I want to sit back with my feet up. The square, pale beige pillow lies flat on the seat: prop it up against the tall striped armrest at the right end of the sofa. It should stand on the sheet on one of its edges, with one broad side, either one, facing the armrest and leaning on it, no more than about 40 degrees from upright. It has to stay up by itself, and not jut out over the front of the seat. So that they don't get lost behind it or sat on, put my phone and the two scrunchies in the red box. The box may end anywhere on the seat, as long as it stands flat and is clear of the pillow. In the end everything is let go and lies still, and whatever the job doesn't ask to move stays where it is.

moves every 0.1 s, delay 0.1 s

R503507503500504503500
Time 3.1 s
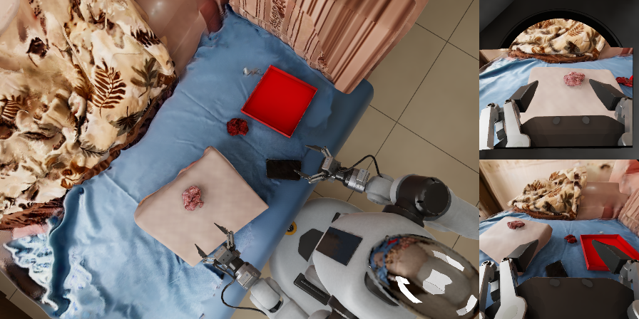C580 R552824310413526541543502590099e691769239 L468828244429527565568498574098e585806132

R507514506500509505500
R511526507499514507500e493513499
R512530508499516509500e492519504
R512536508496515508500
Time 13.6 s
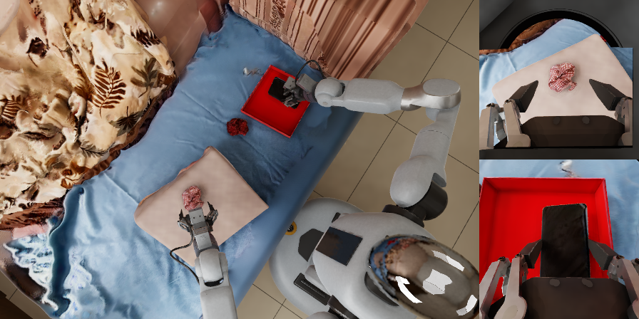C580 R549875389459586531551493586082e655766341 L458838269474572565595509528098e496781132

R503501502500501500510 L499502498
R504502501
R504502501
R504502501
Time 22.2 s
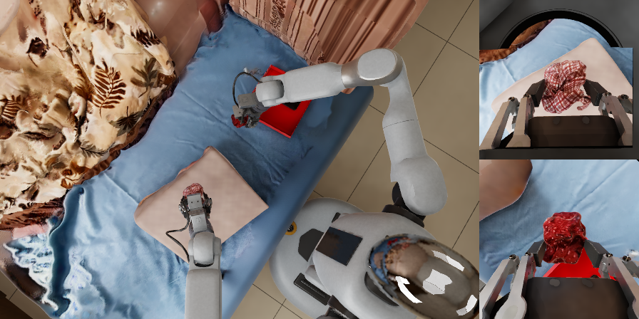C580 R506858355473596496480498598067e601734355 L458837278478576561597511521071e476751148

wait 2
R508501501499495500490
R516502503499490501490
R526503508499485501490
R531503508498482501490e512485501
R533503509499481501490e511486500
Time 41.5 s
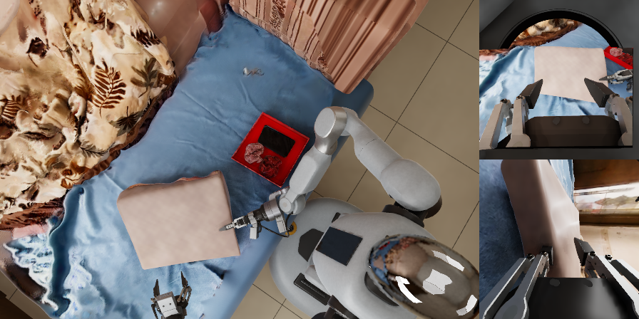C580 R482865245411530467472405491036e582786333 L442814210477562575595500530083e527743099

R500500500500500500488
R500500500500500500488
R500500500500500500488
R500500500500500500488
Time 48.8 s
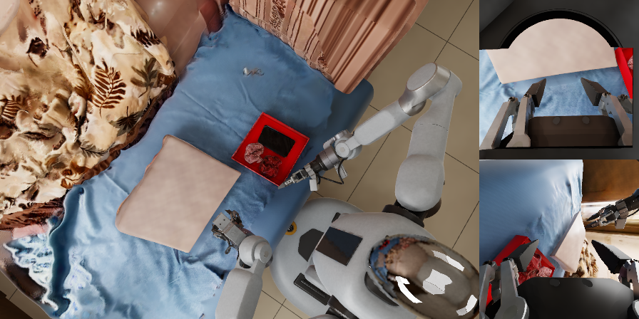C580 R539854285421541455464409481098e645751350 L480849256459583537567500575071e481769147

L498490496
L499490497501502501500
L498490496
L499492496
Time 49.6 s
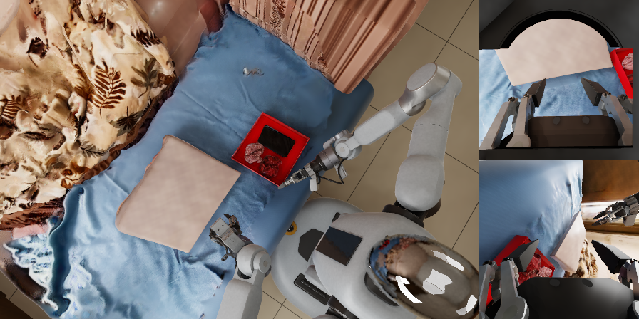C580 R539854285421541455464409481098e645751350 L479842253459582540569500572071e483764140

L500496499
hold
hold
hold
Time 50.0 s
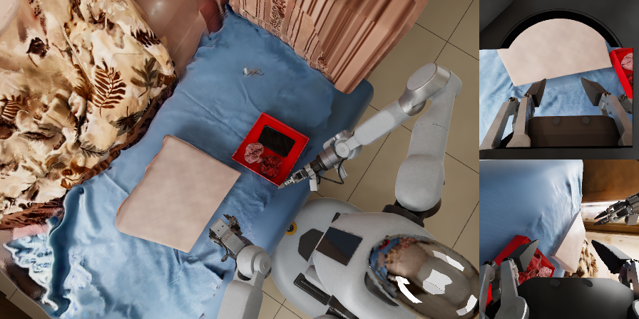C580 R539854285421541455464409481098e644752350 L479841253458581540570500572071e484762137

hold
R486503494500501500500 L494496491502504501500
R473505488500502500500 L488492481504507502500
R466506484500503501500 L486493476503506502500
R467507485500503501500 L492494482503505501500
R468508485500503500500 L492494485503505502500
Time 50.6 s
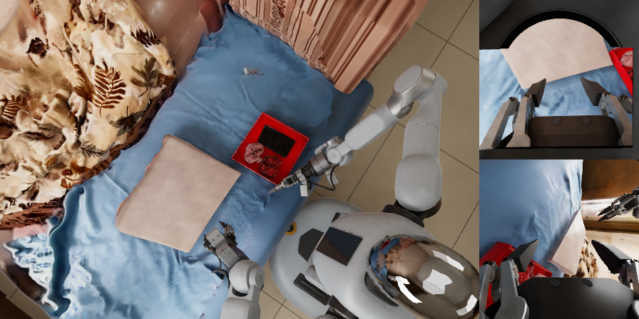C580 R529856280419541457464409482098e637758351 L475838246460578548576498565071e490755126

R478506491 L494496489502504501500
R478506491500502500500e487518496 L495497489501503501500
R472508490501503500500e483522495 L493495487502504501500
R465506486500503501500 L491495484502505501500
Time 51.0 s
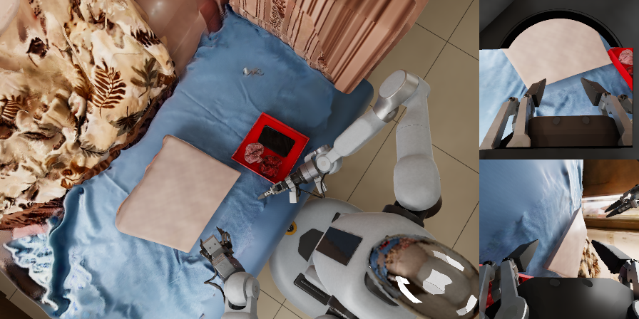C580 R518858275418541459463409483098e628765351 L472836242462576553580498560071e496749118

R476505491 L492497488502503501500
R477507492500503500500 L492498488502503501500
R472509491501504500500 L493496487502504501500
R467507485500503501500 L489496483502504501500
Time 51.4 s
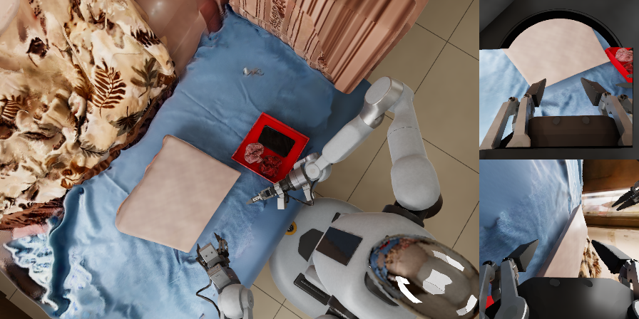C580 R507860270417540462463408484098e620772349 L470834237465574558583497555071e503744112

R477506492 L492497490502503501500
R477507493500503500500 L491497489501502502500
R471509492500504499500 L493495489502504501500
R466508486500504500500e480525483 L489495485502504501500
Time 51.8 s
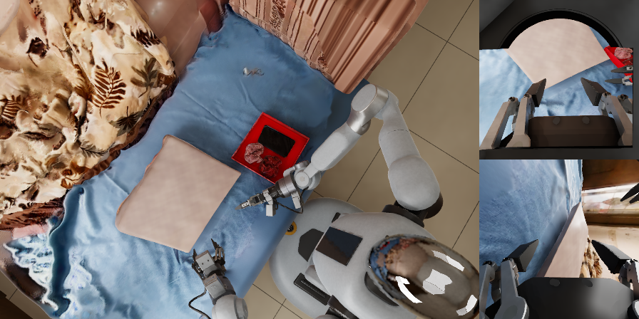C580 R497862265415540465463408486098e611779345 L467832232467572562587497550071e509740107

R477506493e490518487 L490497489
R477509496500504500500 L490496488502503502500
R470513498500505500500 L490494486504505502500
R476509497500504500500 L489497485502503501500
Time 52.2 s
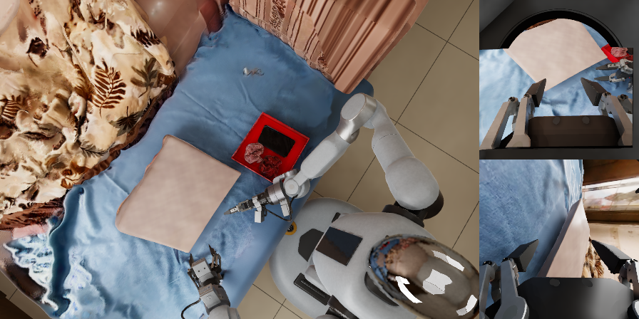C580 R486865261414539468463408488098e604787340 L464830228470569566590497544071e515736104

R476512501501505500500 L490497485502503501500
R471516502500507500500e488522478 L490494484503505502500
R478511499500505500500e494519482 L489497485501502502500
R483508503500504500500 L490497487501503501500
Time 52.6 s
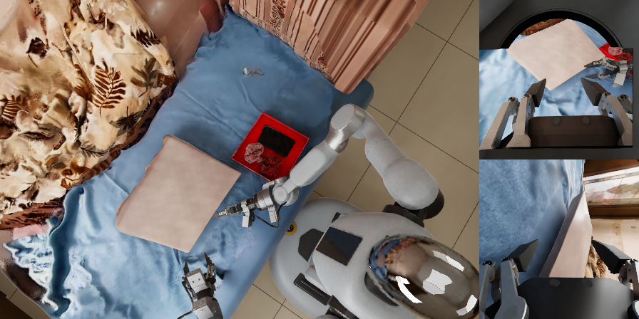C580 R475869258412539473463408490098e597793333 L461828222472566570592497539071e520733102

R480506504500504500500 L492495487503505501500
R476504502500504500500 L485494480503504502500e506489499
R477503502500504500500 L487495480502505502500e504490499
R478503503501504500500 L488496482502505502500
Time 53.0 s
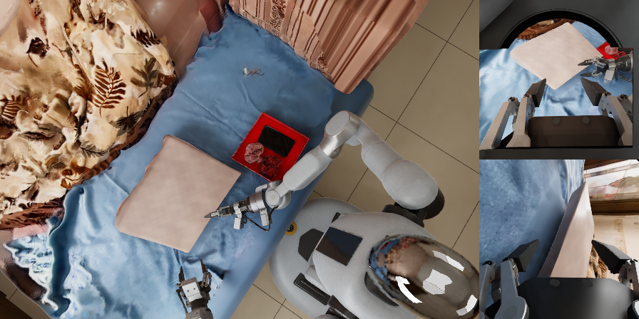C580 R468870258410538477463408492098e594797328 L458825217477562575595497532071e522730101

R478502503501503500500e492510486 L488496483502504502500
R482499503498503504500e500512486 L489497485502503501500
R487497505496503507500 L490496485502503501500
R495498504496503509500 L490496486502503502500
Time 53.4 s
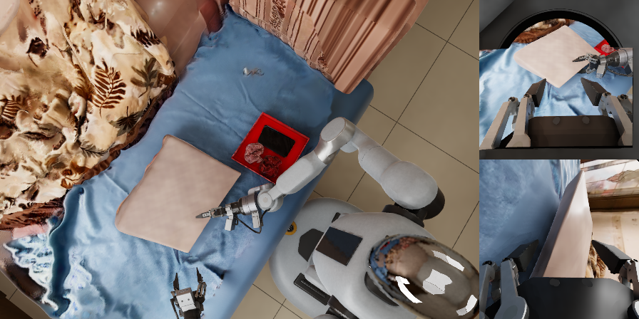C580 R460869258408534480466406494098e591801323 L455823211481560578597497526071e523729101

R498494504495503511500 L489496486502503502500
R499493504494503513500 L491496487502504501500
R500493504494502513500 L491496486501504501500
R500494504495502511500 L491497489501503501500
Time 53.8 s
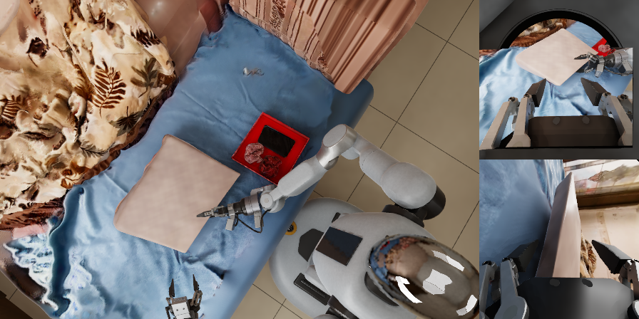C580 R459866258403516480483402503098e594805318 L452821206485557581598498520071e524728101

R500495505495502510500 L492497492501502502500
R499497504497502506460e504509488 L495498494501502501500
R499501504500501502460 L496498494502502501500
R496492505498501498460 L495498494
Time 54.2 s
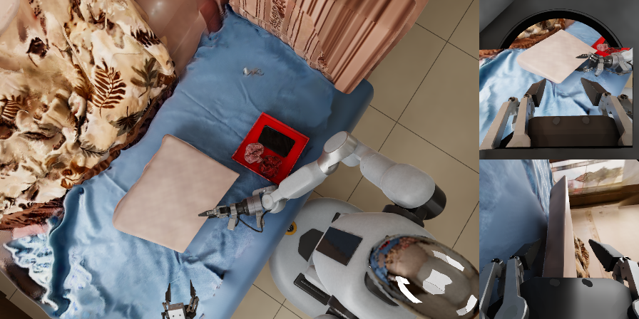C580 R459865258402505480494401508080e596809314 L450820203486555582599499517071e524729101

R494485506497501496460 L496499495501501500500
R493480506497501496460 L497499497
R495485504498501499460 L497500498
R496487503498501499460 L498499499501501501500
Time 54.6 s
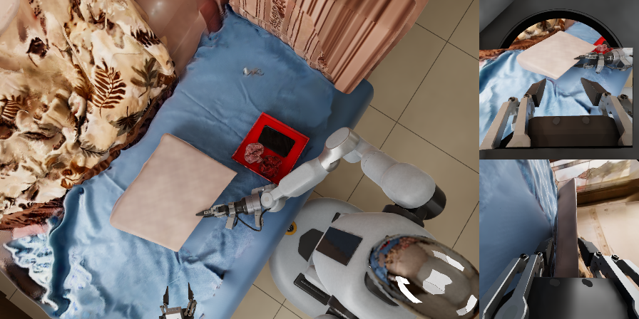C580 R458862259402510481487402512049e597807317 L448820201487555583599499516071e523729101

R496488504498500499460
R496487504498500499460 L499500499
R496488504499500498490 L499500499500502500500
R496488503498501498490 L499500498
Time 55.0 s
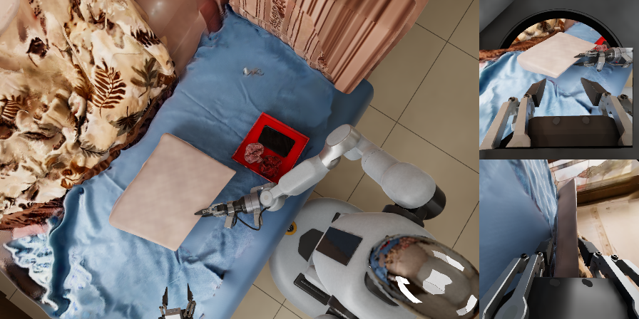C580 R458859260403513480484402514048e597806319 L448819201488554583599500515071e523729101

R496488503 L497499498
R497491503
R498493503
R498494503
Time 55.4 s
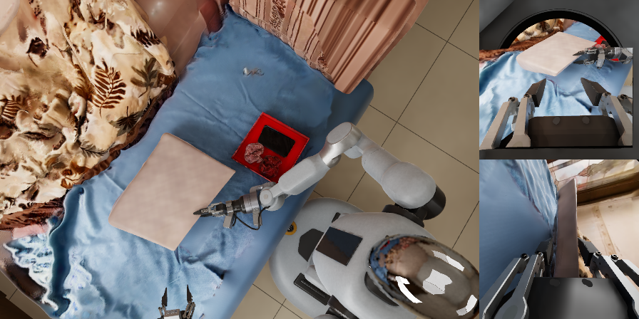C580 R457857260403515481482403516048e597805320 L448819200489554583599500514071e523729101

R498495502
R497495502
R497495503
R498495502
R498496502
R499498501
hold
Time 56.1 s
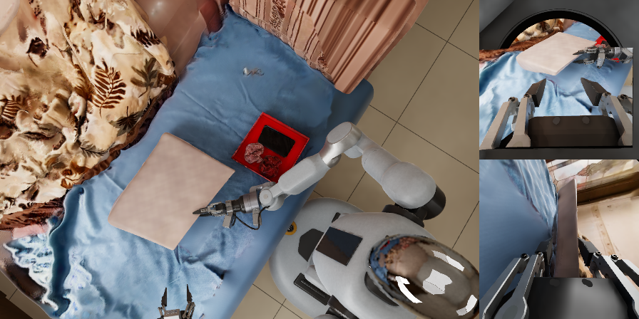C580 R457856260403514481483403516048e597805320 L448819200489554584599500514071e523729101

hold
hold
R495491504497500495490
R491482507494500491490
R486473510492500488490
